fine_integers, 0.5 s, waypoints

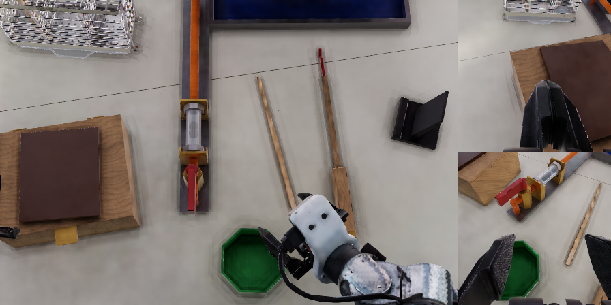R 241 -92 128, 72 45 -53, 53 -85 0, 66. L 352 284 122, 82 -31 -48, -31 -95 9, 0. Camera 72 8 930, 32 -5 -95, -16 -99 0
24088,-9228,12842,-24420,-6917,-13496,6642,35188,28393,12222,24934,-3264,14482,0

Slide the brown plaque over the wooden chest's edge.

25207,-5970,12231,-24925,-6659,-13049,4810,35274,28107,10434,26004,-3759,13935,0
